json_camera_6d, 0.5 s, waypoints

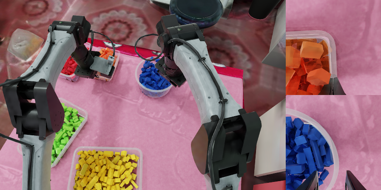R 100 -54 682, 9 29 95, 71 65 -26, 32. L -179 -78 780, 20 42 89, -27 89 -36, 0. Camera 702, 0 -45 -89
{"right": {"position": [0.100, -0.054, 0.682], "rotation": [0.696, -0.701, 0.153, 0.712, 0.650, -0.265], "gripper": 0.032}, "left": {"position": [-0.179, -0.078, 0.780], "rotation": [0.943, 0.168, -0.287, -0.268, 0.894, -0.360], "gripper": 0.000}}

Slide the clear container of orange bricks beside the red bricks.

{"right": {"position": [0.095, -0.051, 0.695], "rotation": [0.697, -0.698, 0.163, 0.710, 0.642, -0.288], "gripper": 0.033}, "left": {"position": [-0.180, -0.082, 0.778], "rotation": [0.948, 0.157, -0.277, -0.252, 0.901, -0.353], "gripper": 0.018}}
